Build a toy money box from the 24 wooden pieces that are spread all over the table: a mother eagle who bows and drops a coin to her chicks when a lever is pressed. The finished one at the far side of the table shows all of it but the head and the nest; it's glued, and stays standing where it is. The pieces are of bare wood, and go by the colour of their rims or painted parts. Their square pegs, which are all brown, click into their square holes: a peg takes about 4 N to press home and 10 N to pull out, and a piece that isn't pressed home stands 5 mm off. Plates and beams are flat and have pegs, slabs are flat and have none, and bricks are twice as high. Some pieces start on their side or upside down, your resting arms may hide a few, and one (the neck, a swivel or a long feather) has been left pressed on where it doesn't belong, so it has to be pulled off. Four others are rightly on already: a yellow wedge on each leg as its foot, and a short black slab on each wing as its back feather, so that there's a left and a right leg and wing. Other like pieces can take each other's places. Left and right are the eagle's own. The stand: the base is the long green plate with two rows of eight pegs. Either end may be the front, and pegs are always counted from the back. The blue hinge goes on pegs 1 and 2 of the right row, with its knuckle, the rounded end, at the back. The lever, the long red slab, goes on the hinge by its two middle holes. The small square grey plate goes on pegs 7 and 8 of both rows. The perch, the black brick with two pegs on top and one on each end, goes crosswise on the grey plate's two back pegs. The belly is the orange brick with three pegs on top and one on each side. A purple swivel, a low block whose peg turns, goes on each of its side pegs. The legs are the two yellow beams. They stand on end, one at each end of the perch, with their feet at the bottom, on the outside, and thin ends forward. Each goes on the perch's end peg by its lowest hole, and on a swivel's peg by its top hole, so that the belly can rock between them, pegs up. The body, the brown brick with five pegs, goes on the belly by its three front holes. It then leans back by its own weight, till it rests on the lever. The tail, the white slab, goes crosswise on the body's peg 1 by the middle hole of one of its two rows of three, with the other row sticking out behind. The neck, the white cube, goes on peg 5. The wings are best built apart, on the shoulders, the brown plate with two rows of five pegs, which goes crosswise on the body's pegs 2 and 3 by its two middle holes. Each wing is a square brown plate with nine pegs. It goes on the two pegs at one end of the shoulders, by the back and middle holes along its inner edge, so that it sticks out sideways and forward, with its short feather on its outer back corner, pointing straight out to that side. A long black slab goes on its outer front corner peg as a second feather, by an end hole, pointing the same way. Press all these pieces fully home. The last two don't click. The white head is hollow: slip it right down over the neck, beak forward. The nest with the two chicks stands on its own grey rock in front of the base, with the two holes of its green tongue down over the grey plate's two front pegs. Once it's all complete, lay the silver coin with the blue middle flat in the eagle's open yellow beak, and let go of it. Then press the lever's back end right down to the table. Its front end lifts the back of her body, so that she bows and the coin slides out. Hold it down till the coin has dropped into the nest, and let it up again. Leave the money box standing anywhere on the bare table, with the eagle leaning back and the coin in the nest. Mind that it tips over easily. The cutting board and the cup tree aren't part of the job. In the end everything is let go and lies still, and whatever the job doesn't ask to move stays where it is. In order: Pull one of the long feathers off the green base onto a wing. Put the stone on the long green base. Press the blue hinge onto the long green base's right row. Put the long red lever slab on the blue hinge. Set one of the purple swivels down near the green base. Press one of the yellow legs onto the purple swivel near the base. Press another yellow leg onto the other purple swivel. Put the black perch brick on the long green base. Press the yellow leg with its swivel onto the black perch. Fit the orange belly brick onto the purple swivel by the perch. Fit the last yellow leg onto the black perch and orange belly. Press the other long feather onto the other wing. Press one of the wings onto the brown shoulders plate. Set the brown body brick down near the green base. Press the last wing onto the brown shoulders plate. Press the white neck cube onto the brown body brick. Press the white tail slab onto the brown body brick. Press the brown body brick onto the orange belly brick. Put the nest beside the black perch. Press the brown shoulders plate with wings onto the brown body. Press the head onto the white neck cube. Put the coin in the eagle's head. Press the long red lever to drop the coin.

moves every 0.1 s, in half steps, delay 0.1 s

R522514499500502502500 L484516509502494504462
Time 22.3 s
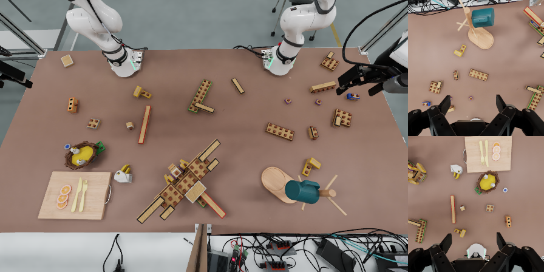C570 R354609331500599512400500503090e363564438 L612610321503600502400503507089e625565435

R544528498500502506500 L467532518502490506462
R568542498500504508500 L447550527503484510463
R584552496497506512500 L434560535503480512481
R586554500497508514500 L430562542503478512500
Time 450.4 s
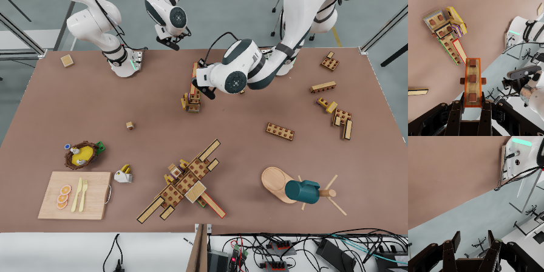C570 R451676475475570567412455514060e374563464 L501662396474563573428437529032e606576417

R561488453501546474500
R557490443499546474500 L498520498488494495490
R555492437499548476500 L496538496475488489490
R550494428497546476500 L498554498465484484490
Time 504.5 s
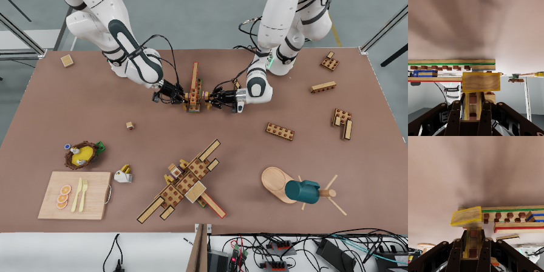C570 R475715386571570495508500600031e388571427 L501712385404527511489501401031e582584423

L495524482498492502490
L495522484498492502490
L497522486496494500490
L498518492
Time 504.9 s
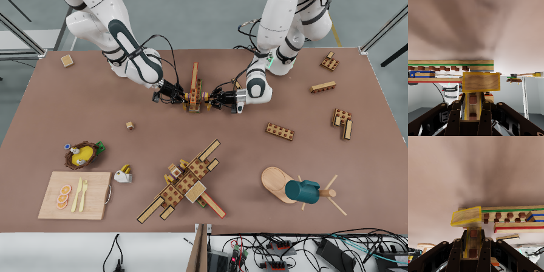C570 R475715386571570495508500600031e388571427 L500713384404526508492501400031e582585422

L498510496
hold
hold
L502494500
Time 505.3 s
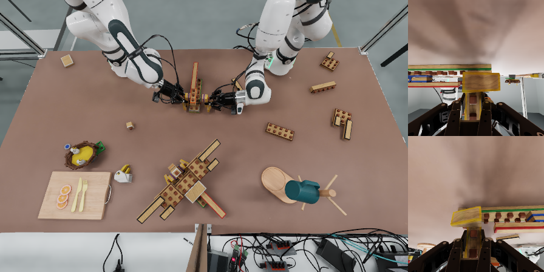C570 R475715386571570495508500600031e388571427 L500715383404526507493500400031e581587421

L502496500
L502496502
L502496502
L502496502
L502496502
L502496502
L502496502
L502496502
L502496502
L502496502
L502498504
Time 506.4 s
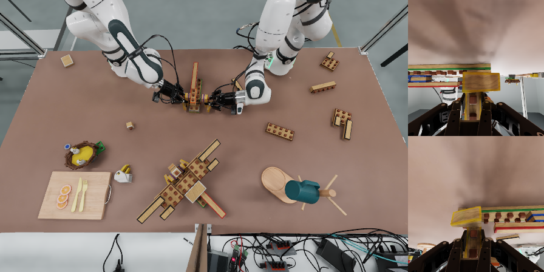C570 R475715386571570495508500600031e388571427 L500715383404526507493500400031e581586421

L504498504
L504500504
L504500504
L504500504
L502500504
hold
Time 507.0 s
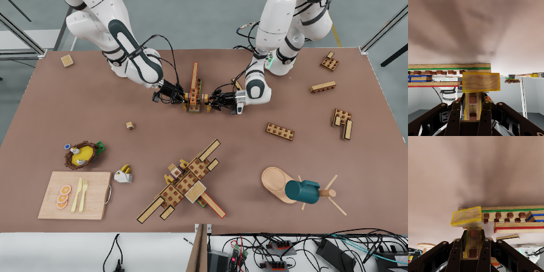C570 R475715386571570495508500600031e388571427 L500715383404527507493500400031e581586421

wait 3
L494498504502500502490
L490498507506498502490
L490498507
L486498505
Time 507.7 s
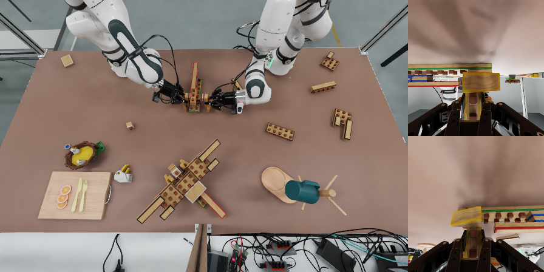C570 R475715386571570495508500600031e388571427 L500715384404526507493500400031e581586422

L482496501
L480498499
L478498497
L482498495
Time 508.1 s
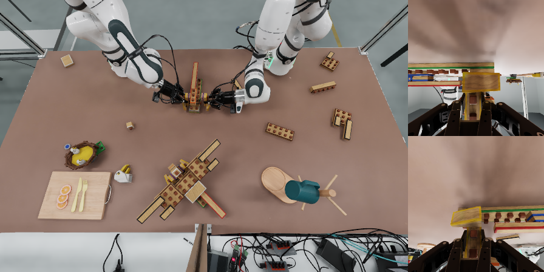C570 R475715386571570495508500600031e388571427 L499715385404526507492500400031e581586422

L484500493
L486500491
L486502491
L486502491
L486502491
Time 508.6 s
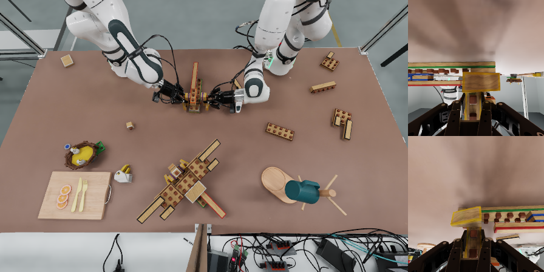C570 R475715386571570495508500600031e388571427 L498714385404526507493500400031e581586422

L488502491
L490504493
L494506494
L498506496
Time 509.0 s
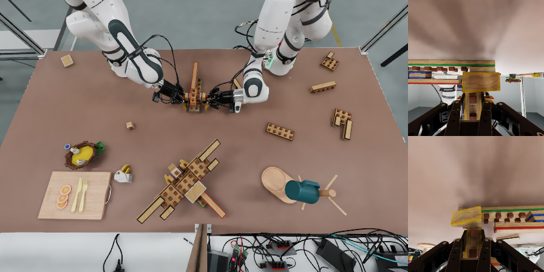C570 R475715386571570495508500600031e388571427 L497714385403525507494502400031e581586422

L500508498
L500508498
L500506500
L498508500498502500490
L494508498
L492506500
